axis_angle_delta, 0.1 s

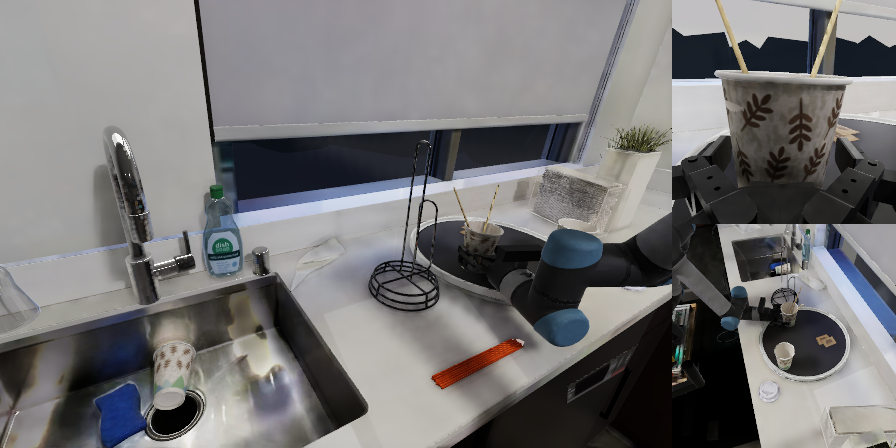R 660 -59 80, 97 -26 0, -26 -97 -1, 85. Camera 129 555 457, 84 -35 -41, -37 -93 3

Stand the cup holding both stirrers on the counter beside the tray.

position: 0.4 -0.2 -0.1; rotation: -0.34 0.72 -0.60 0.3; gripper: 8.5
